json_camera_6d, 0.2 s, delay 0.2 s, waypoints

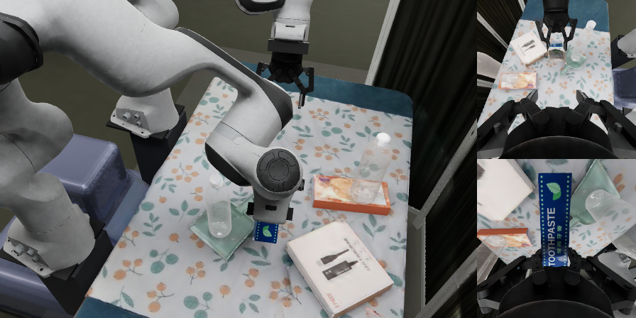R 78 57 961, 5 12 99, -99 -13 6, 51. L 108 -139 1024, -8 94 33, -99 -12 9, 85. Camera 903, 0 -68 -74
{"right": {"position": [0.078, 0.057, 0.961], "rotation": [-0.136, 0.984, -0.112, -0.990, -0.129, 0.064], "gripper": 0.051}, "left": {"position": [0.108, -0.139, 1.024], "rotation": [-0.125, 0.319, -0.939, -0.989, -0.116, 0.092], "gripper": 0.085}}

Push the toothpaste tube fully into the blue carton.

{"right": {"position": [0.077, 0.055, 0.964], "rotation": [-0.138, 0.983, -0.120, -0.989, -0.131, 0.063], "gripper": 0.051}, "left": {"position": [0.109, -0.139, 1.023], "rotation": [-0.133, 0.325, -0.936, -0.989, -0.112, 0.102], "gripper": 0.085}}
